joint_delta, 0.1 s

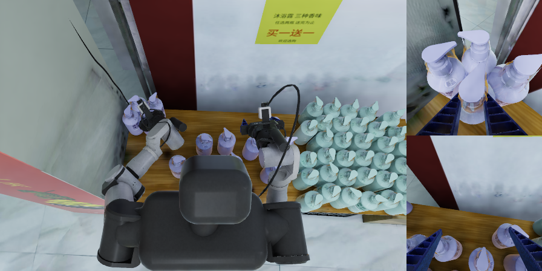R joints -11 -8 -7 -137 -15 88 -92, 438 -224 354, 79 12 -60, 15 -99 -1, 103. L joints -40 21 -37 -72 -16 78 3, 530 267 187, 60 51 -61, 64 -77 0, 32. Camera -40 3 1474, 34 -1 -94, -1 -100 0

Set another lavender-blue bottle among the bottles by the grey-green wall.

L500499500505501496500468
